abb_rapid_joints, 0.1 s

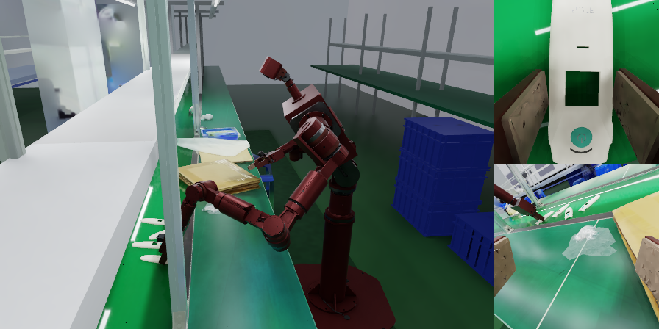R joints 89 -100 -91 -122 67 48 -58, 407 -92 145, 71 67 -22, 55 -72 -42, 74. L joints 11 55 -46 -83 -43 76 -24, 696 489 13, 42 -5 -91, -11 -99 0, 38. Base. Head 6 60. Camera 339 1569 762, 6 -94 -34, -100 -6 0
T_ROB_R: MoveAbsJ [88.9,-100.2,-91.2,-121.9,67.3,48.2,-58.0], vmax, fine, tool0;
T_ROB_R: g_MoveTo 73.9;
T_ROB_L: MoveAbsJ [10.7,54.7,-46.3,-83.4,-42.8,76.2,-23.9], vmax, fine, tool0;
T_ROB_L: g_MoveTo 38.1;
Set_base [0.0,0.0,0.0];
Set_head [5.6,60.2];

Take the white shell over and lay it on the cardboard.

T_ROB_R: g_MoveTo 73.8;
T_ROB_L: MoveAbsJ [10.7,54.8,-46.1,-83.5,-42.4,76.4,-24.0], vmax, fine, tool0;
T_ROB_L: g_MoveTo 0.0;
